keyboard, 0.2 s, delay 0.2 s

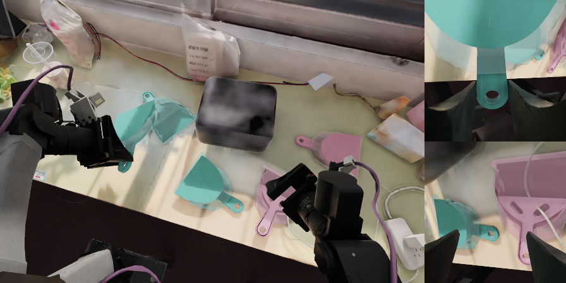R 172 578 131, -4 75 66, 71 49 -51, 82. L -216 530 207, 46 83 33, 86 -50 5, 36. Camera 702, 0 90 43, 100 0 0

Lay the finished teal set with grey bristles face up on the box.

R> d2 r9 w8 i2 j5 L> d24 r9 k1 l5 x36
